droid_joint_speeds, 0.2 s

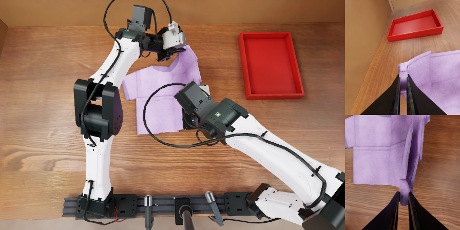R joints 42 85 65 -48 12 36, 274 -51 147, 38 7 -92, 7 -100 -5, 11. L joints -14 140 120 -34 50 63, 533 -18 139, 19 -84 -50, -97 -6 -25, 11. Camera 62 26 791, 31 -1 -95, -2 -100 0

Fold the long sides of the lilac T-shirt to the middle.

[-0.32, -0.02, -0.45, 0.41, -0.17, -0.32, 1.00, -0.27, 0.16, 0.14, -0.01, -0.71, -0.04, 1.00]
